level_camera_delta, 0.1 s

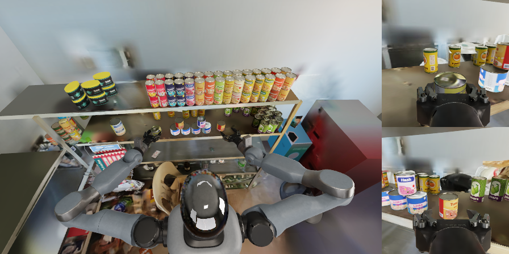R 217 870 745, -38 26 89, 92 0 39, 82. L -278 889 772, 29 26 92, 96 0 -30, 71. Camera 923, -2 74 67, 100 3 0

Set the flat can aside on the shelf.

R491505522500500500501 L500512499499500500488
